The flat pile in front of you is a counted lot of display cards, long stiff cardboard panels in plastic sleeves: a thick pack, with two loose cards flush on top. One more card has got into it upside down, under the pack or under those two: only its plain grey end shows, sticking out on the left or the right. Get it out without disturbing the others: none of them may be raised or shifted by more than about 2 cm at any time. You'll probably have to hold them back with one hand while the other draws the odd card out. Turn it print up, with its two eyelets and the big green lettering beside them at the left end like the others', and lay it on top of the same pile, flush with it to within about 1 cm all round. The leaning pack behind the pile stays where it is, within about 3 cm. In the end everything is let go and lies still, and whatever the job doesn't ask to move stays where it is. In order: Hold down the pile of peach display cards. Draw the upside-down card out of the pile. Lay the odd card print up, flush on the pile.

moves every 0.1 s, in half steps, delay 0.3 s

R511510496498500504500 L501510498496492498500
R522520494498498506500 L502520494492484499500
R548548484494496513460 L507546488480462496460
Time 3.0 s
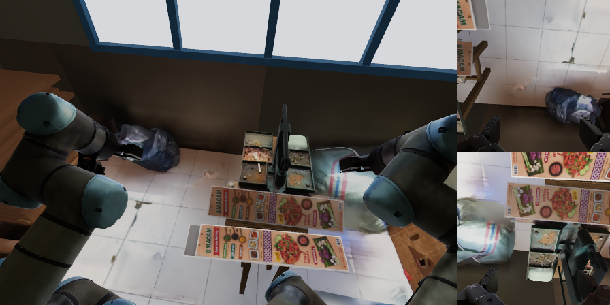C547 R596628361505586550400502506087 L427632374502588548400499506087

R568570479490496518460 L512564483474446495460
R589594471486496527460 L515582480465428491460
R593604471485494530472 L518590478463422490466
R594616469483492534489 L521594476459418489481
R590620469482492536500 L522592475460418491492
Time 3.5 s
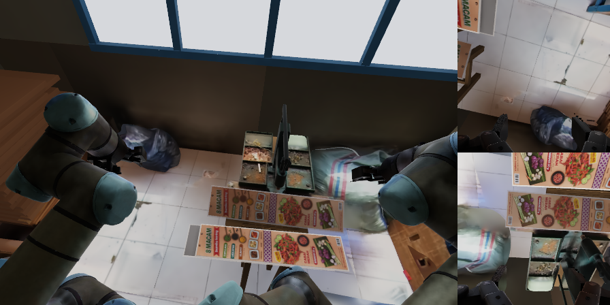C547 R605638358497588547400494504063 L428641372494593536402501481066

R581626470481492538500 L521590476460418491500
R574628471481492540500 L521588476460416491500
R559634475479490543500 L523588477459416489500
R547640477477490547500 L525586478459416489500
R525642483475488548500 L527584477459418489500
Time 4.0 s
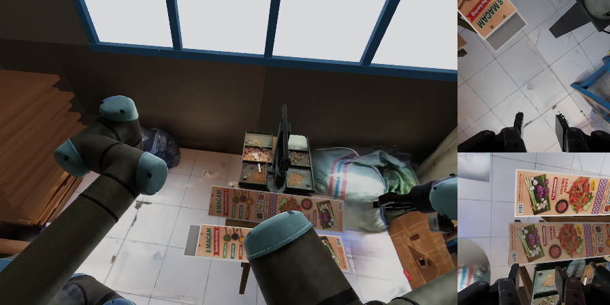C547 R624662352472590535405470501043 L432660367489599502429494430039

R508642486475488548500 L527584477458418491500
R492620492477490542500 L527584477458418491500
R485600494482492536500 L527582479458418491500
R487558499489496521500 L528580480458418491500
R491532500494498513500 L530578482458418491500
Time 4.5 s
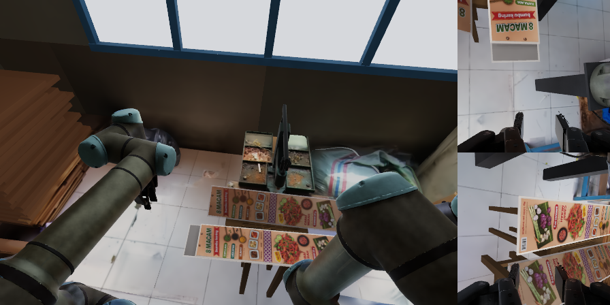C547 R632696347436576513424435503043 L439681361511593465490466406039

R497508501 L530578482460416491500
L529576484460418491500
L526566485465428491500
L524556489468438493500
L517536492478458495500
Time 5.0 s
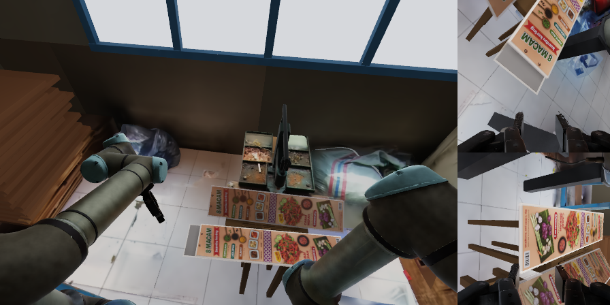C547 R630707346426567507434426506043 L445699356545578456542438433039

L509524495486474498500
L503510499496490498500
L501504498
hold
hold
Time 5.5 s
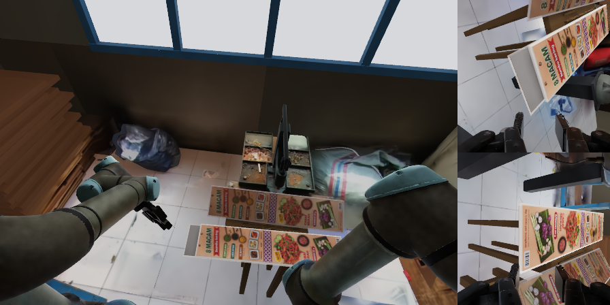C547 R630707346426567507434425506043 L449709354564567463558426466039

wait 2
R503506497501500507500 L500508504496500494500
R505514493502500512500 L499514508492500488500
R506534485502500529495 L500534520485500474494
R505550478502500540495 L502548525480500465494
R498566475505500554495 L512566527474500454494
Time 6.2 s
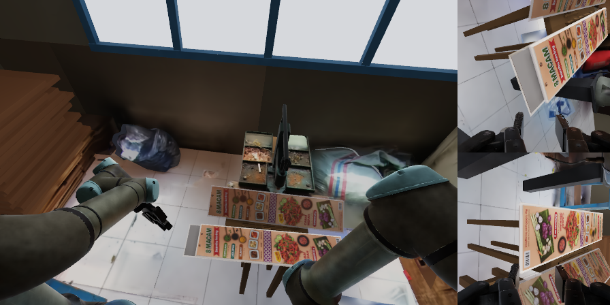C547 R630707346425566507434425506043 L449709354565567463558425467039

R490570474505500559500 L520570524470502448500
R470566478505500563500 L535568511469500445500
R457558483506500561500 L546560500470500448500
R440542493504500550500 L557544483475500457500
R433530499504500541500 L562532477480502465500
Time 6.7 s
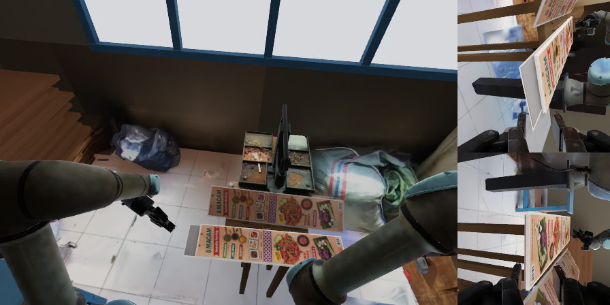C547 R630720341406533508467406503038 L452722359582533453529406483033

R429514502500500524500 L561516470489500480500
R430506505501500513500 L559508469494500489500
R444500504 L547502472
R455498504 L538500477
R475498502500500500461 L521502487500500500467
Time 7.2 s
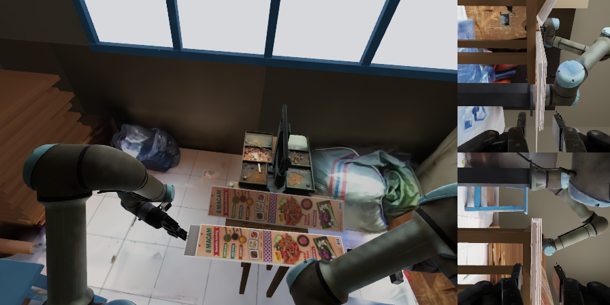C547 R616728340400501509499400500038 L465730355587501450501400500033

R485498500500500500461 L513500495502500501467
R496498500500500500461 L503500499502500501467
R496498498500500500477 L503500499500500500481
R500498500500500500488
R500498500500500500488
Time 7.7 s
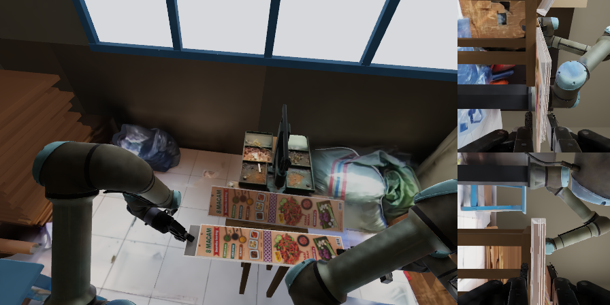C547 R609728341400500509500400500023 L471730351587500450500400500018

R500498500500500500488
hold
L494500499
L488500502
L469500502
L455500504
L430500506
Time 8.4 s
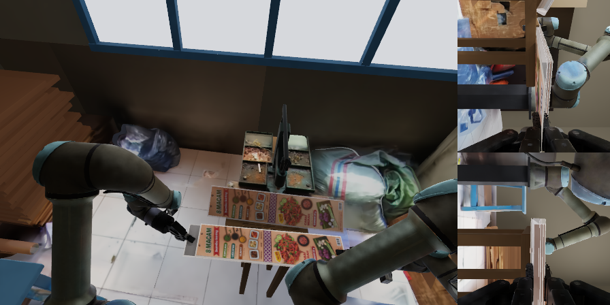C547 R608728341400500509500400500011 L471730351587500450500400500003

L416500507
L398500508
L388500508
L378500510
R500502500 L373500510
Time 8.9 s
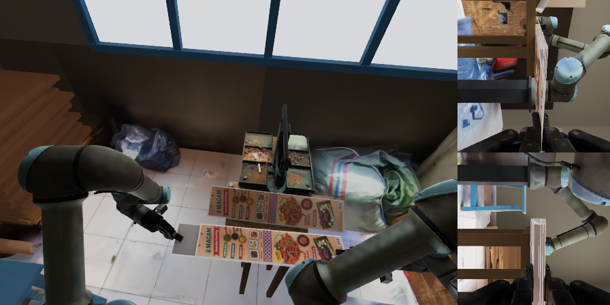C547 R608728341400500509500400500011 L457730352587500450500400500003

L371500511
R500504500 L369500511
L369500511
R500504500 L369500511
R500504500 L369502511
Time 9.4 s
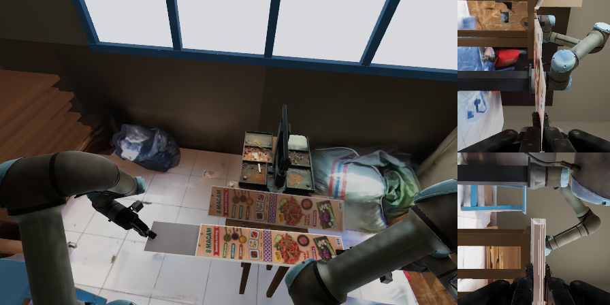C547 R608728341400500509500400500011 L429730355587500450500400500003

R500504500 L369502511
L370500509
R500502500 L370500509
L368502508
L364502506
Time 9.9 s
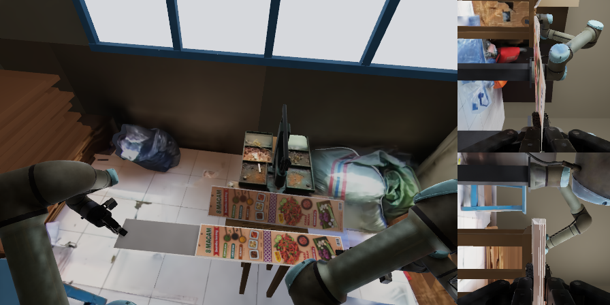C547 R608729341400500509500400500011 L399730358587500450500400500003

L358504501
L353504497500496500497
R500502500500500500527 L349506491
R500502500500500500527 L346504488500494500497
R500500500500500500527 L363504484500494500497
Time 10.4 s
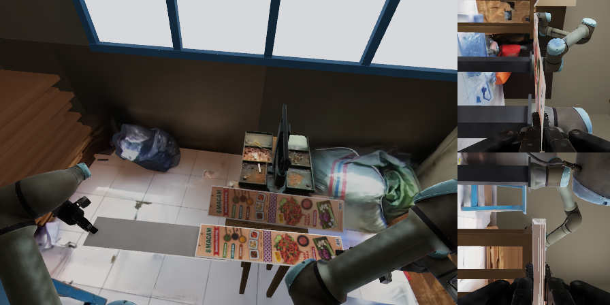C547 R608729341400500509500400500011 L368730359587500450500400500003

R500500500500500500519 L383502484500494500497
R500500500500500500506 L429502489
L457502492
L486502496
L493500497
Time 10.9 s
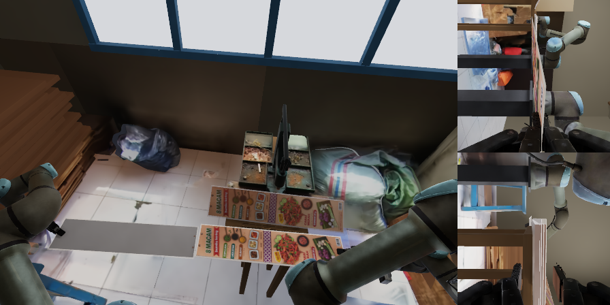C547 R608729341400500509500400500039 L337731357589500454500400500003

hold
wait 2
R509500500 L501482498
R519500497 L502466501499500502497
R544496495501498498500 L507420503498500506497
R560494493 L515388506495500511497
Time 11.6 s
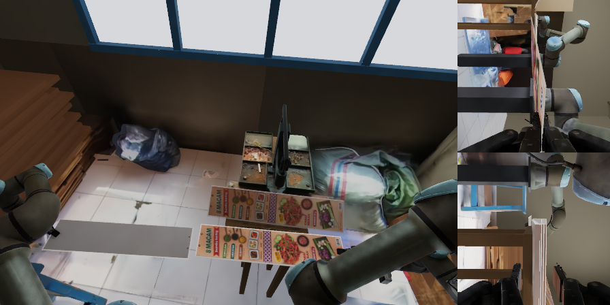C547 R608729341400500509500400500039 L334731356589500454500400500003

R572468494510492491500 L531352509491500516497
R569446493519488486500 L541342511489500519497
R555400493532478477500 L558336512486500522497
R539374495537472470500 L569340512483500523497
R513348499544468465500 L582346512481498524497
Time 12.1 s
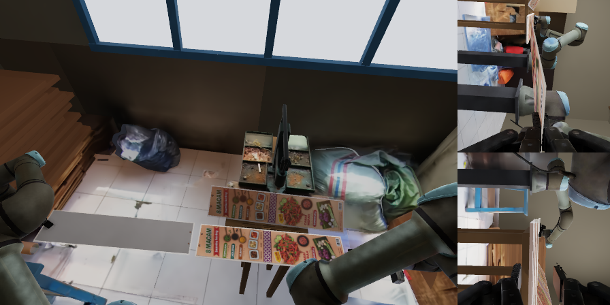C547 R620726340400503506497400497039 L337710357589505454507400504003

R498344499544468465500 L589348510480498526497
R478342501543470466500 L596354509479496528497
R468344504540472467500 L601358509478494530497
R451348507538474468500 L608364508476492529497
R443350506535474469500 L611366505476492529497
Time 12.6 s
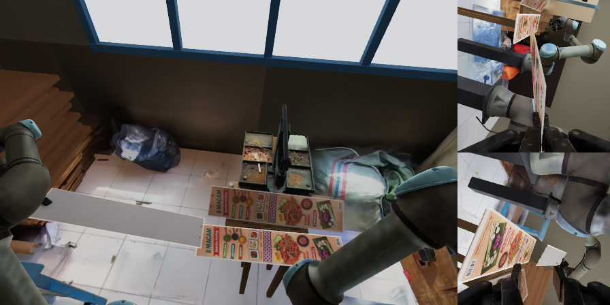C547 R625696339404527489478409464039 L355674360587515454526405518003

R431356507534474471500 L617370503478490530497
R427358508533476473500 L619372502478488532497
R419362511533478475500 L624376500478486532497
R417362510530480476500 L627380499478486532497
R410366511527480477500 L631384496479484532497
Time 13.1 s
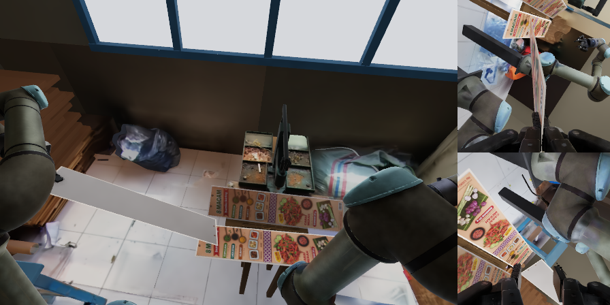C547 R613662340417553482469431435039 L379643361585527455545419537003

R408368510527480477500 L633388495479482532497
R401372512527480479500 L638394493479480532497
R401372512527482479500 L640400493481478533497
R397374512524482480500 L646406491480476535497
R397376512524484480500 L646410489480474535497
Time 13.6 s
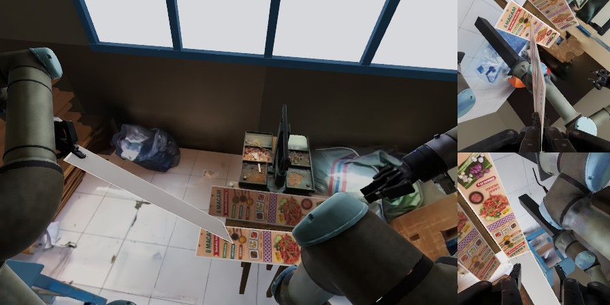C547 R594631343432572484471454416039 L409617361582541460558440556003

R392380512523484482500 L652418487481474533497
R392380512522484484500 L654424486483472534497
R388382512521484483500 L659434486485470535497
R388382512521484483500 L661440485487466536497
R387386514521486483500 L664450484489464535497
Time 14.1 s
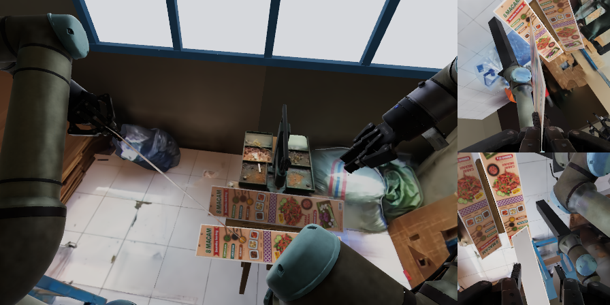C547 R570603346446584491477475406039 L442596359575558468558467575003

R387386514520486485500 L667458483489464535497
R399402513517488486500 L669468482491462535497
R413414510514488489500 L672476481491462535497
R443446506509492493500 L666488480496460535497
R465466505506496496500 L663494481496460535497
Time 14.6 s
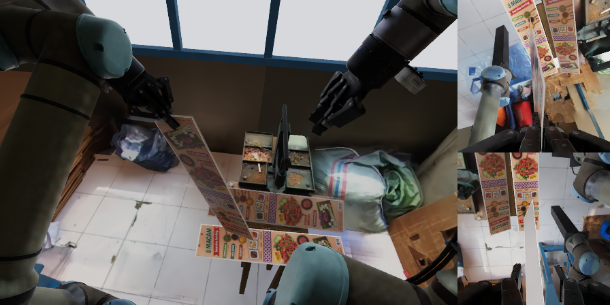C547 R545576349458591500487494401039 L480584356563575480541489590003

R487490501 L635500487499466528497
R495494502 L610502489499474522497
L561504494502486512497
L535502495501492507497
L507500499
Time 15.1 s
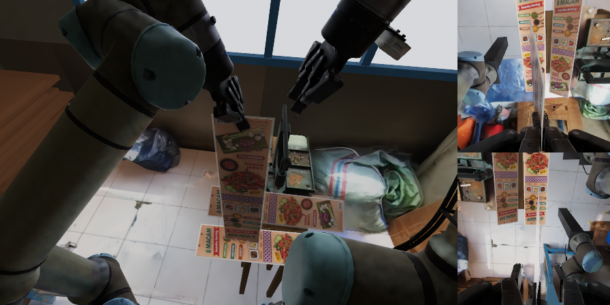C547 R534566350463593504491500400039 L515582352546589493514500599003

L504498500
hold
hold
hold
hold
